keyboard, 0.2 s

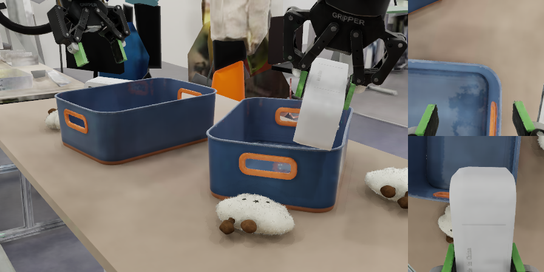R 147 146 635, -16 95 26, 95 22 -21, 47. L -173 156 914, 34 88 -35, -66 -4 -75, 73. Camera 327, 0 30 95, 100 -1 0

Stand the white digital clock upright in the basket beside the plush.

R> a9 r4 w26 i6 q1 j4 x40 L> d17 r10 s7 k7 q2 l2
